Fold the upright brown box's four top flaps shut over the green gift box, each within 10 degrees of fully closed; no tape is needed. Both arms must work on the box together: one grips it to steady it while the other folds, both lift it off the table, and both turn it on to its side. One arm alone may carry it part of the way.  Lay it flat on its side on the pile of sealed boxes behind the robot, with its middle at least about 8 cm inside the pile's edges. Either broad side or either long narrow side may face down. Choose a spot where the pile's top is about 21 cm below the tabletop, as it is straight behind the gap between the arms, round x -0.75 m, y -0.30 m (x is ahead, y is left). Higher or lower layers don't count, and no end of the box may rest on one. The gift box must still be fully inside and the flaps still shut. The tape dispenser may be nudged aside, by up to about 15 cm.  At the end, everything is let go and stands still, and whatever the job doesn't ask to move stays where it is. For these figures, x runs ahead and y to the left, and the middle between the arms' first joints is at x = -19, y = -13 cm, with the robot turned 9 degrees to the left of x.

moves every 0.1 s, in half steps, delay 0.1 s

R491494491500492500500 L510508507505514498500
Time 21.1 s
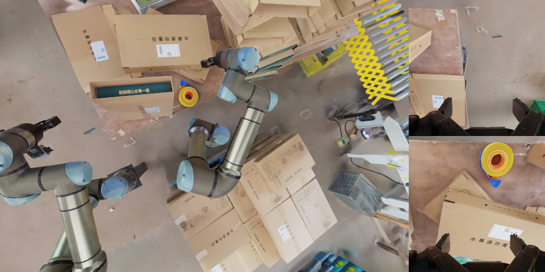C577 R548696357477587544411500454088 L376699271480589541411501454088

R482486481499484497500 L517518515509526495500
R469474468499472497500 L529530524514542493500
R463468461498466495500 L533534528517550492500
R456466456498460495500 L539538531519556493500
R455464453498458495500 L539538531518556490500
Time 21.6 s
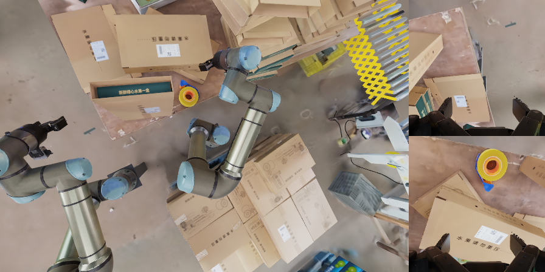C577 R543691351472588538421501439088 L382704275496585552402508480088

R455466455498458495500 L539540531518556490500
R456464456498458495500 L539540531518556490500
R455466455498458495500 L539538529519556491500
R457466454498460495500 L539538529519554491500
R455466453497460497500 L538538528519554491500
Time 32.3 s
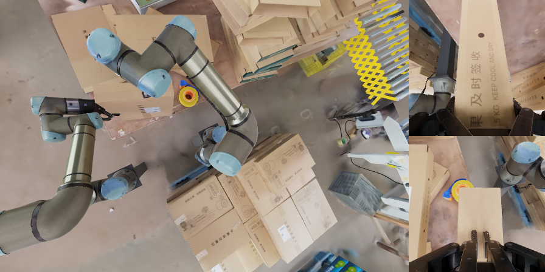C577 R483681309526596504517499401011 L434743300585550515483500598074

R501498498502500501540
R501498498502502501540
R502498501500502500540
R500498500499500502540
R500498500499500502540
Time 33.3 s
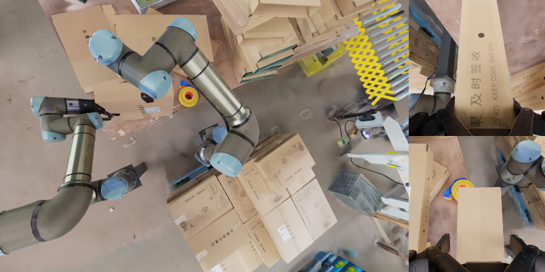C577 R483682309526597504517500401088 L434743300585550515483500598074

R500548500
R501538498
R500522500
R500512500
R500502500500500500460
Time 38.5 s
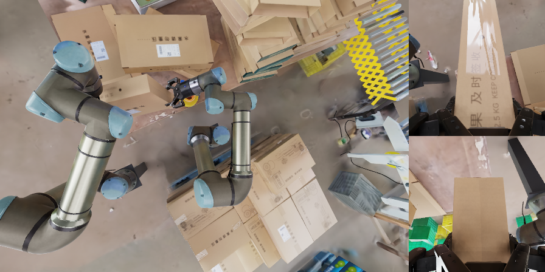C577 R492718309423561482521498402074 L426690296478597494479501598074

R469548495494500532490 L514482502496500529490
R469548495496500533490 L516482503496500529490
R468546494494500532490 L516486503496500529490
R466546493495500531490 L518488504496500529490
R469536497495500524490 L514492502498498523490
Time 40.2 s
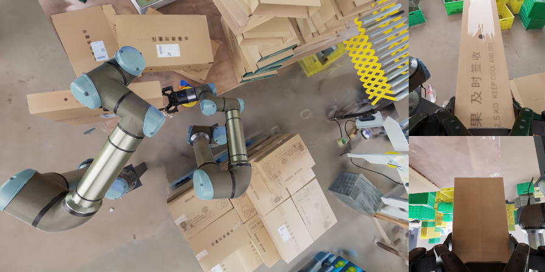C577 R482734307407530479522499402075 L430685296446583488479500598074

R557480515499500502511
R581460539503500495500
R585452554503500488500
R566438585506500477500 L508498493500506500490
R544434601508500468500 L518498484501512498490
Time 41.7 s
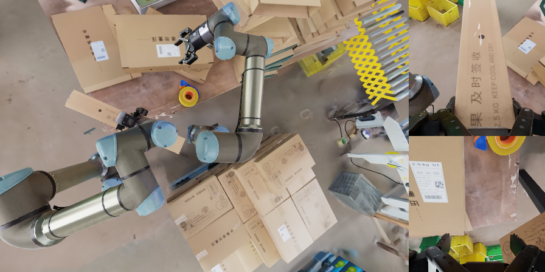C577 R507698360440579486521499402088 L459686269452585523542500591074

L587520386498550499490
L585522383500548500490
L583524377500546500490
L580524378500544500490
L578528377500540500490
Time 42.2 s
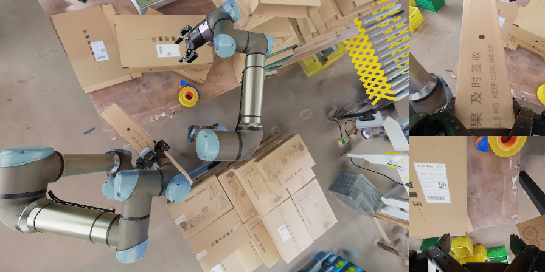C577 R507698361440579486521499402088 L479691243465585539573499568074

L576530377500538500490
L578534377500534500490
L583538377500532500490
L583542382502528501490
L585544383500526500490
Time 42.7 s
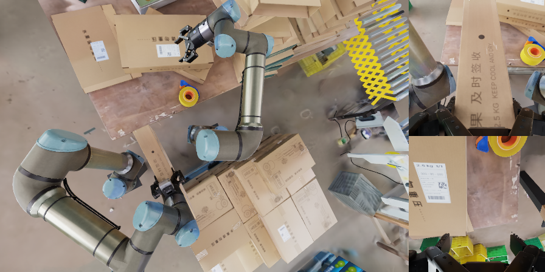C577 R507698361440579486521499402088 L497698216477585547589499545074

L585546387500522500490
L587550388500520500490
L588552391500516500490
L589554391500514500490
L592556395500510500490
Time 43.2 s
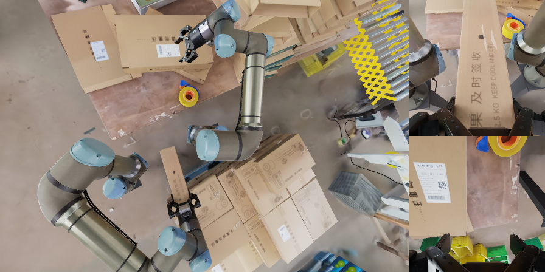C577 R507698361440579486521499402088 L516709190485585550596499530074

L591560397500510500490
L592562399500508500490
L592562399500506500490
L594562400500504500490
L594562400500506500490
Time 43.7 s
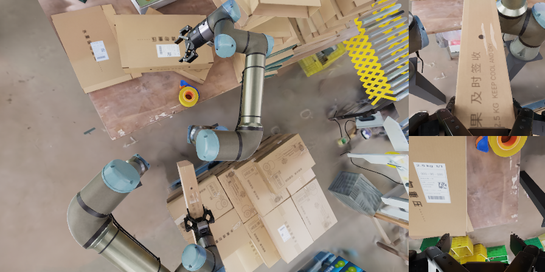C577 R507698361440579486521499402088 L537723167488585551597499523074

L592564399500506500490
L592564399500506500490
L593564398500504500490
L592562399500506500490
L592562399500506500490
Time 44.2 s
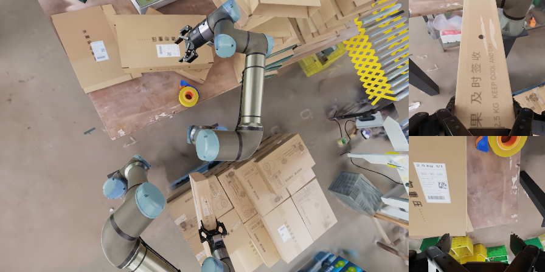C577 R507698361440579486521499402088 L558737145490585552598499519074

L594564400500506500490
L593566402500506500490
L592566401
L579576413500506500490
L571586422
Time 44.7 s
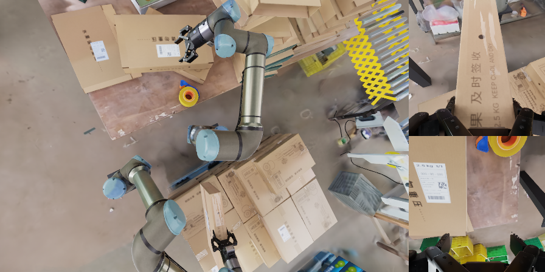C577 R507698361440579486521499402088 L579752122493585552599499515074

L548598449
L535600463
L514582484
L508564493
L501530498
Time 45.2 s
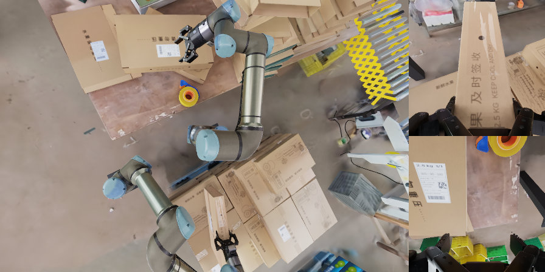C577 R507698361440579486521499402088 L588772113494585553599499514074

L501514498
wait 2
L500508500
L500516500
L501522498
L500524500
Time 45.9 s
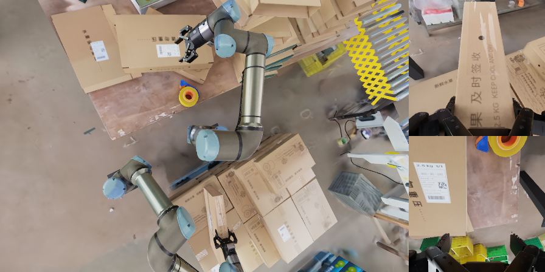C577 R507698361440579486521499402088 L588776113494585553599499514074

L500520500
L500518500
L501512498
L500512500
L499508502
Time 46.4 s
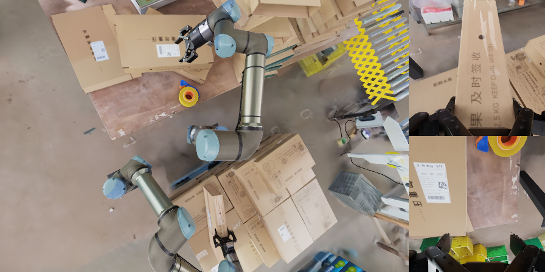C577 R507698361440579486521499402088 L588780112494585553599499514074

L500506500
L500504500
hold
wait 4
L500502500499502502514
L498502499499502502514
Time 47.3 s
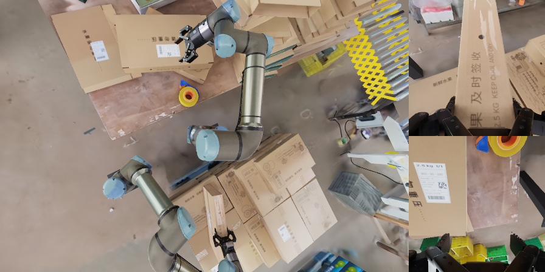C577 R507698361440579486521499402088 L588781112494585553599499514074

L498478499500502500514
L499456502500500500508
L499412502
L500386500
L500388500
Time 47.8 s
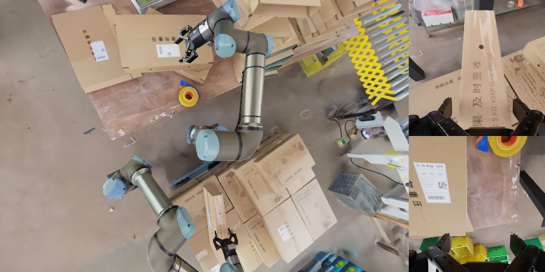C577 R507698361440579486521499402088 L588771112493585553599500513088

L500408500
L500450500
L500476500
L500496500
L500496500
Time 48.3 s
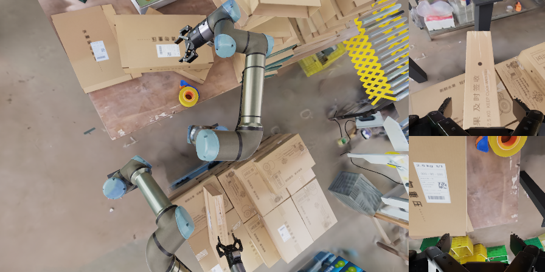C577 R507698361440579486521499402088 L588758112493585553599500513088

L500496500
hold
hold
hold
hold
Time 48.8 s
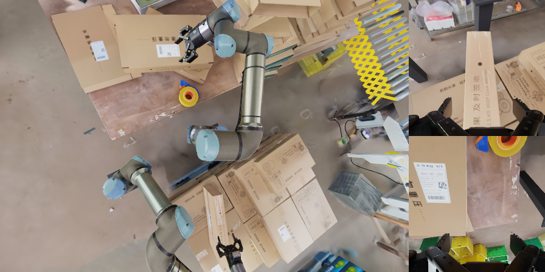C577 R507698361440579486521499402088 L588757112493585552599500513088

hold
hold
hold
hold
hold
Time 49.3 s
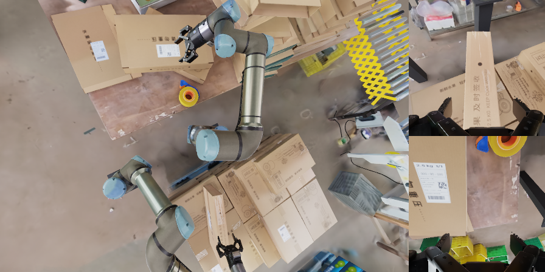C577 R507698361440579486521499402088 L588757112493585552599500513088

done
